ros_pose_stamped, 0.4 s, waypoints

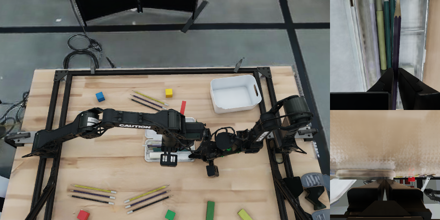R -35 -108 20, -8 87 -49, -100 -9 0, 0. L -4 -18 62, 1 1 -100, -100 8 -1, 5. Camera -302 -3 1035, 42 0 -91, -2 -100 -1
right_pose: {position: {x: -0.0352, y: -0.1084, z: 0.0201}, orientation: {x: -0.639, y: 0.581, z: 0.372, w: 0.339}}
right_gripper: {position: 0.0000}
left_pose: {position: {x: -0.0037, y: -0.0183, z: 0.0624}, orientation: {x: -0.678, y: 0.735, z: 0.003, w: 0.007}}
left_gripper: {position: 0.0054}

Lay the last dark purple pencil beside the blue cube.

right_pose: {position: {x: -0.0350, y: -0.1113, z: 0.0164}, orientation: {x: -0.644, y: 0.587, z: 0.362, w: 0.331}}
left_pose: {position: {x: 0.0261, y: -0.0131, z: 0.0941}, orientation: {x: -0.678, y: 0.735, z: -0.015, w: -0.012}}
left_gripper: {position: 0.0000}
